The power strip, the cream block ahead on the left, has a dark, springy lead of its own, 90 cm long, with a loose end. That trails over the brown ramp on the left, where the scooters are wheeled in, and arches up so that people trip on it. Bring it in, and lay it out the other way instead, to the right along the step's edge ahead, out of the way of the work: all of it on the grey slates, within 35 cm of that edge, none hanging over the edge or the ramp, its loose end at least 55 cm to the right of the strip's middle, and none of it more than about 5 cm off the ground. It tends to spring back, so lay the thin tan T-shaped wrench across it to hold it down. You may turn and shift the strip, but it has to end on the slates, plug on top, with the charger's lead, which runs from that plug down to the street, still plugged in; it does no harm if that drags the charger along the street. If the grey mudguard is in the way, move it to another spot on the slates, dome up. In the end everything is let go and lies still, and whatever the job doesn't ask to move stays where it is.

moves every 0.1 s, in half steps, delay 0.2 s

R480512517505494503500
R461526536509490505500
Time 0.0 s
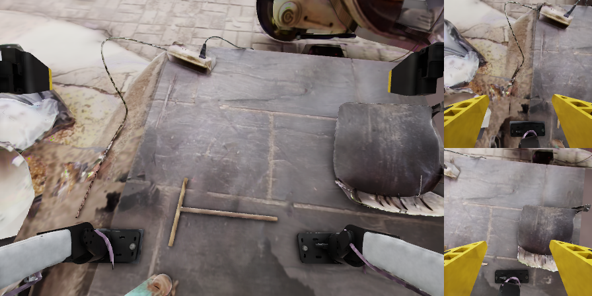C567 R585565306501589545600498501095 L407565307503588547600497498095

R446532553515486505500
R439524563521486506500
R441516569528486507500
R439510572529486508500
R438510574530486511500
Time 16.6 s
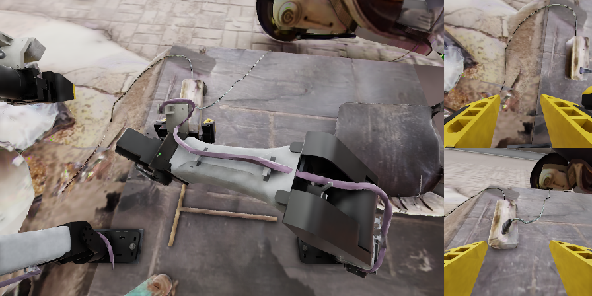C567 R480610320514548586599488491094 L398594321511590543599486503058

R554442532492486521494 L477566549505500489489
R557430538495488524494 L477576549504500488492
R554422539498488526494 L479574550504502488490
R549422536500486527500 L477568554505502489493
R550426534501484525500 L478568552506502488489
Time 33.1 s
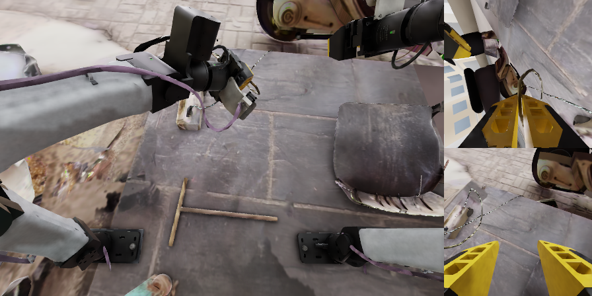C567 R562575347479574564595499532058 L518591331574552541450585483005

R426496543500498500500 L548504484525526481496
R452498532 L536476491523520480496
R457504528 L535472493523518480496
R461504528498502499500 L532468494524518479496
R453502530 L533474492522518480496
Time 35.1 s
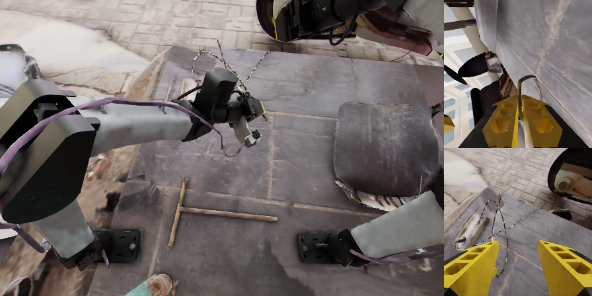C567 R538573357474573563592499538058 L529613326582547532450587500005

R495508509 L511452496509508487496
R496506504 L506460496508506488496
L503466499506504492496
L500472500505502494496
L497478501
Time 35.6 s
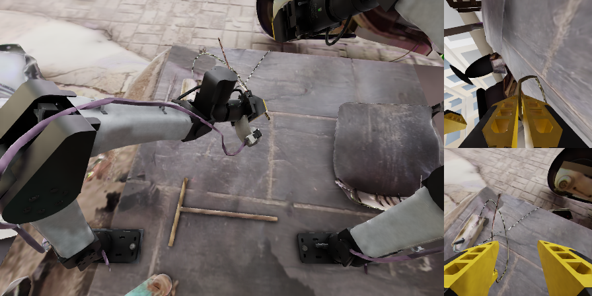C567 R537574358475574563593499537058 L531609325586542530455589505005

L496482503
L496490503
L496500503
L496504503
L498504504
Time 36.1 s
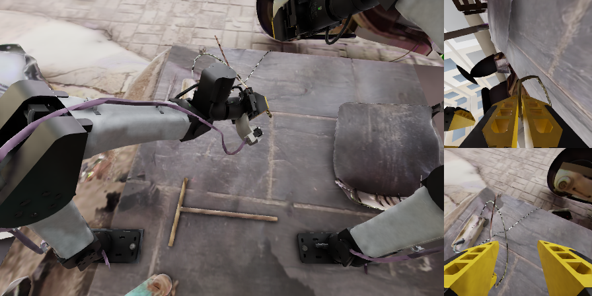C567 R537574358475574563593499537058 L531606325587540530457590507005

L499504502
hold
hold
hold
hold
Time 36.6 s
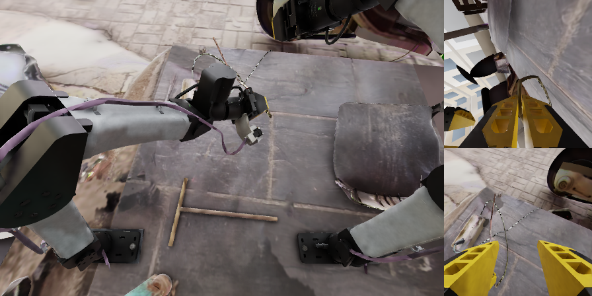C567 R537574358475574563593499537058 L531606325587540530457590507005

R480520503496498500500
R459540506491498500500
R440556508488496501494
R436562508487498503494
R439556510490500502495
R444548514492502503500
R442544518494502504500
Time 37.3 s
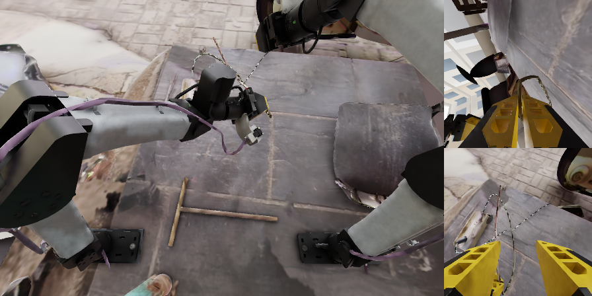C567 R525587358474580554591503541052 L531606325587540530457590507005

R439544518494502504500
R440548517494500504500
R438548516494500504500
R443550516494502504495
R445548519494502504495
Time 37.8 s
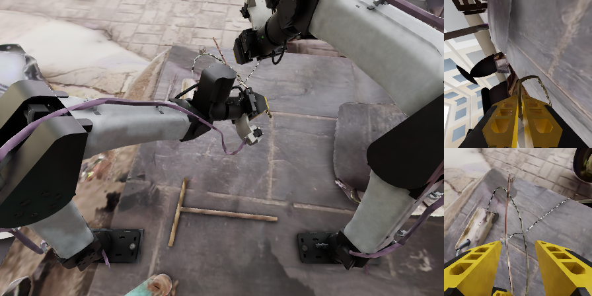C567 R512598360472584547591506542050 L531606325587540530457590507005

R463532515
R475530519499502502492
R484528519500502500492
R485528526
R488522519
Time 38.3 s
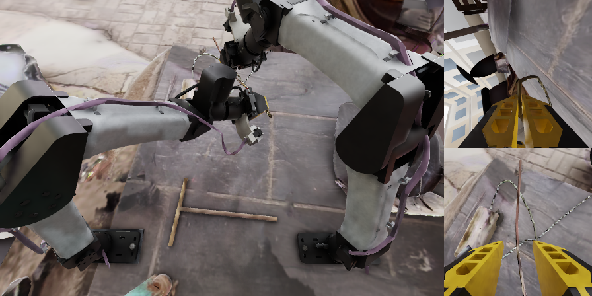C567 R506605362472585544591508541040 L531606325587540530456590507005

R489520517504502502493
R489514517504502502493
R490514520
R490518520
R491518518
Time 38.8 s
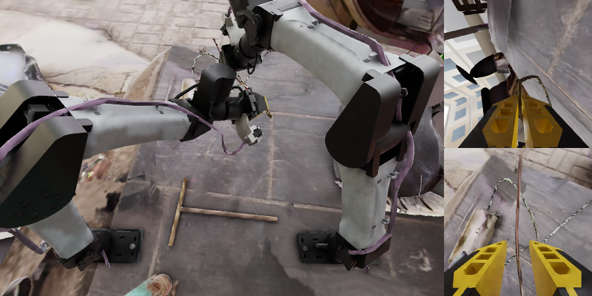C567 R504610365472586543591509541033 L531607325587540530456590506005

R491514518
R491510518
R493506514
R494504512505500503467
R495500509505500503467
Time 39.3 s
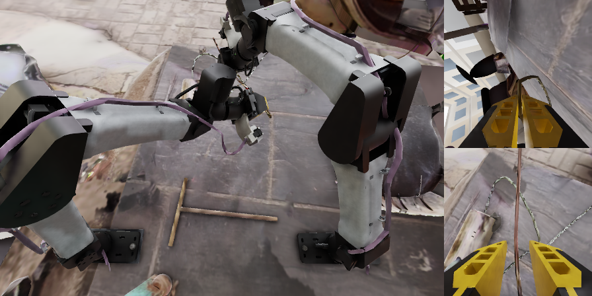C567 R503613366472586543591509541023 L531607325587540530456590506005

R495502509504500502489
R496502507
R496502507
R496502507
R497502505
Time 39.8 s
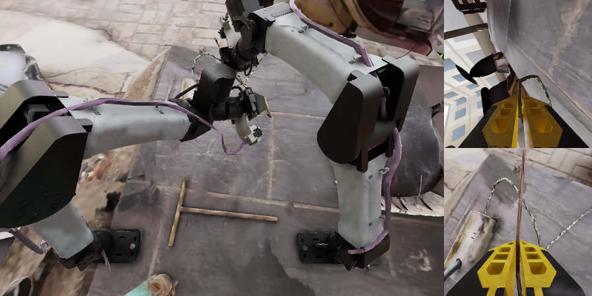C567 R503613367472585544591509541005 L530607325586540531456590506005

R498502504
R499504502
R499504502
R500504500
R500504500
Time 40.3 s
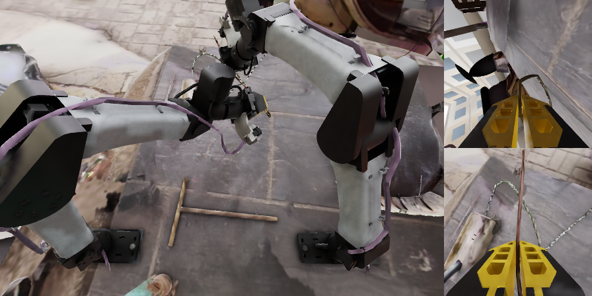C567 R502613367472585545591509541005 L530607326586540531456590506005

hold
hold
hold
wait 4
L501500498500500500532
L501500498500500500532
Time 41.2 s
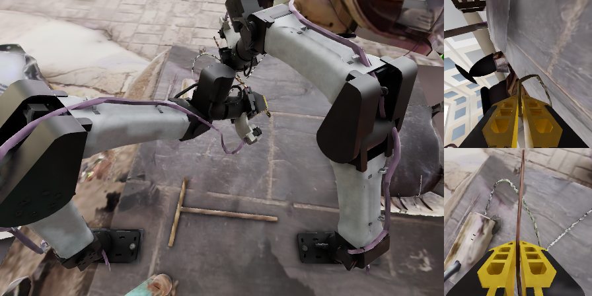C567 R502613367472585545591509541005 L530607326586540531456590506005

L501500498500500500521
R504504493
R505506491 L494500508
R505506491 L494500508
R532506489498514499497 L470490498
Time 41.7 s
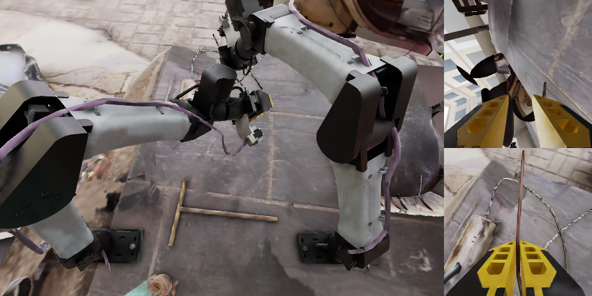C567 R502612368471584547591509541005 L531607324587540529457590507035

R562508489500526500497 L445480488
R585498491503538504497 L429474473495496502500
R589456509514546507497 L421454469492494498500
R596424528525550513497 L430452462484490496500
R596422531528552512497 L438468451471486496500
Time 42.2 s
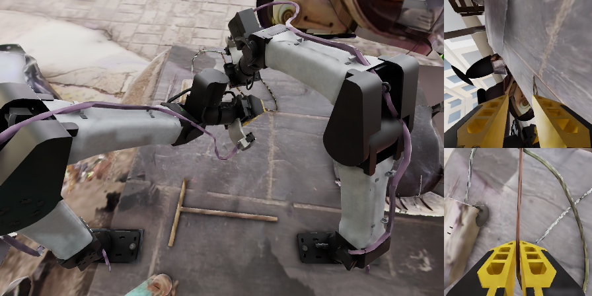C567 R513624362481588543596508526005 L522605321585543530455589501035

R597434525524552510497 L439492442457482501500
R597448520522552509497 L440504441450480502500
R599456517521552508497 L439508438447478502500
R602456516519552507497 L439508438446476504500
R602452516519552507497 L439510435445476503500
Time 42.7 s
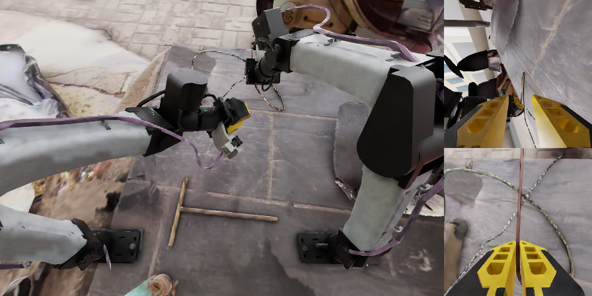C567 R528621363491585552600510501005 L513603312583549527456587478035

R605452515520552505497 L439512435445474503500
R606458509520552505497 L439514434444474505500
R606462507518552505497 L439516434444476505500
R607466505516554504497 L439514434444476505500
R607468505516554504497 L437516430444476505500
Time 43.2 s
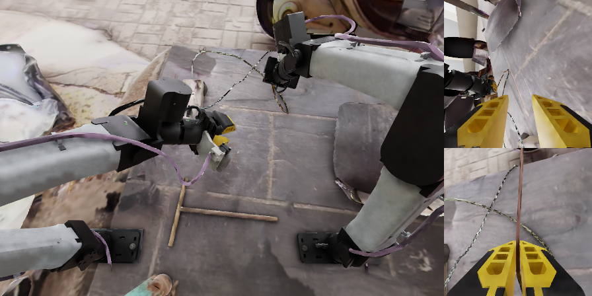C567 R547621364506582557594514470005 L502604300578559521461572443035

R609472501516554504497 L436516427442476504500
R609474497514554503497 L436516427442476504500
R609476497514554503497 L438518428442476504505
R607478496513554502497 L438518428440476503505
R606482493513554502497 L438518428440476503500
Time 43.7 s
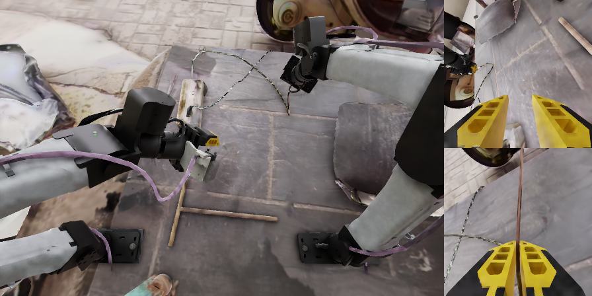C567 R564621364520580556582518446005 L493606290575565513469552421037

R606486491511554501497 L437518425440478503500
R603494487510554503497 L440516423440478503500
R601500486508554502497 L440516420440480503500
R601508486505554503497 L444520420445480503500
R603514487504554502497 L448526422449482503500
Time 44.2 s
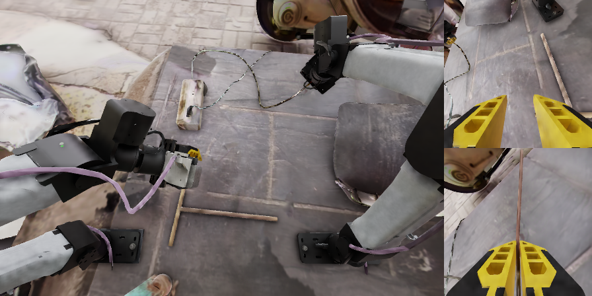C567 R584621363536578552558525422005 L481608278573569501483519403039

R604512490504554502497 L461540422459488502500
R602500493506554501497 L471550425468490502500
R601496495509554500497 L482560430479494501500
R600496492509554500497 L492562436490498497500
R602500489506554501497 L499540462
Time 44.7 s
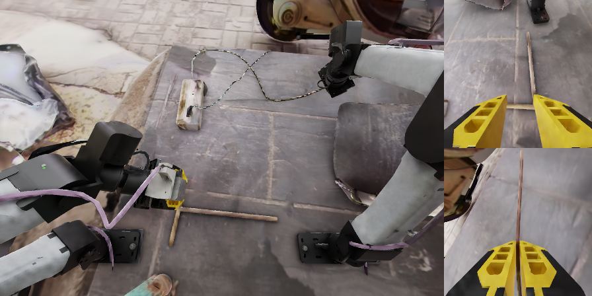C567 R602626361548578540530528409005 L474618264571570491490497401039

R601502486504554500497 L502516487502496496500
R602504484504554500497 L504498509506494496500
R599504481502552501497 L502496510506496496500
R596508479500546500497 L499500506505498498500
R592510477498540499497 L498500504507500499500
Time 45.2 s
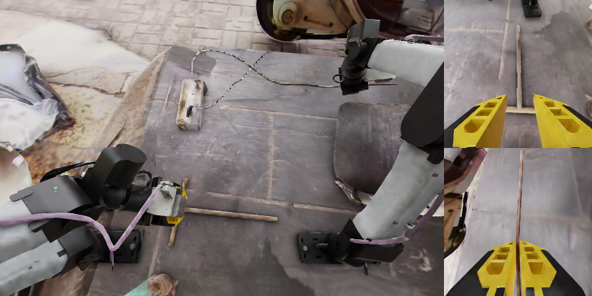C567 R620629361556579527500532405005 L475621260572569489491494401039

R565506477497528496497
R558508478497518496497 L496504500
R555506481497512496497 L496506498
R555506485498510495497 L496506498
R548506489498508495497
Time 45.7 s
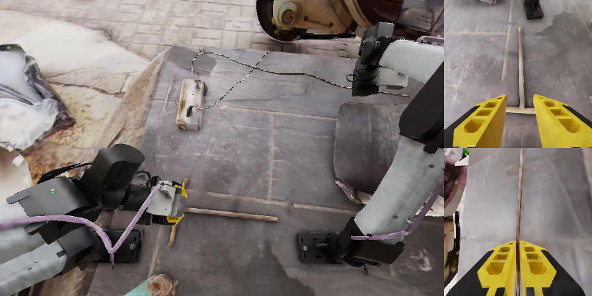C567 R629632359557580520487532406005 L474621261572568492491497400039

R544504493498506495497
R538500495498502495497
R540500496
R540498496
R538502495
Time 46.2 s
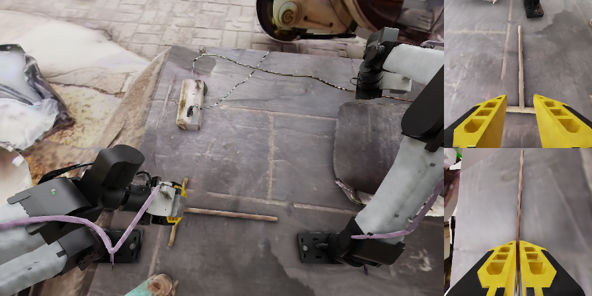C567 R634635357558579518484532407005 L474621261572569492491497400039

R537504494
R537504494
R533502492
R529500492
R525498495
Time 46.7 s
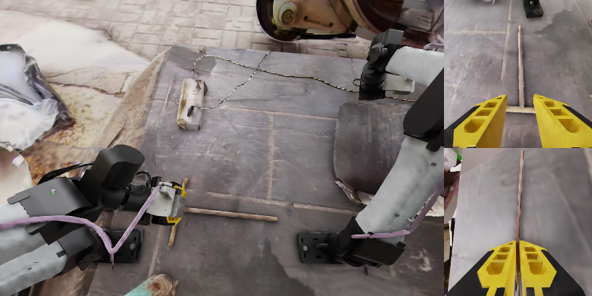C567 R637636357558579518485532407005 L474621261572569492491498400039

R521498493
R522498491
R520496492
R515496496
R507496499
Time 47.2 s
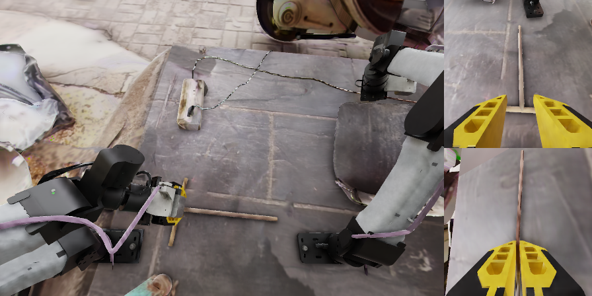C567 R640636356559579517484532406005 L474621261572569492491498400039

R503496504
R501494503
R501494503
R502494501
R502494501
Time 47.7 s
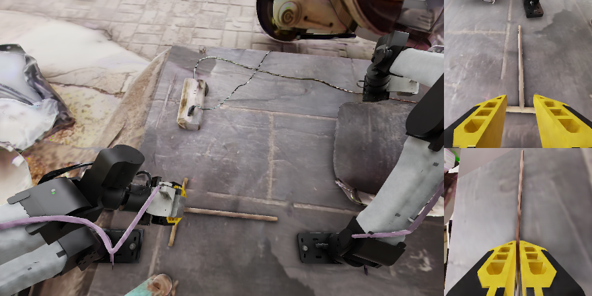C567 R640636356559579517485531406005 L474621261572569492491498400039

R502494501
R500496500
hold
hold
hold
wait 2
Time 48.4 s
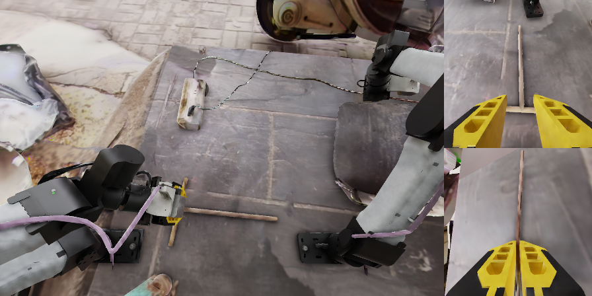C567 R640636356559579517485532406005 L474621261572569492491497400039

hold
L515518496498500499496
L532536494
L544546493501500498491
L547540504504496496493
L545520518508492493500
L543506526513492488500
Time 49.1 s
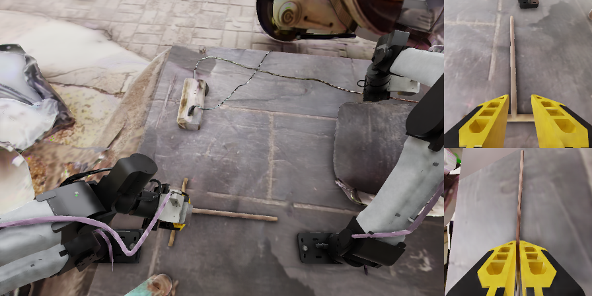C567 R640636356560579517485532406005 L477631256568571484487491401030

L538504526512492490500
L529504519509494491500
L523506516508494493500
L520504517508494493500
L517502515505494494500
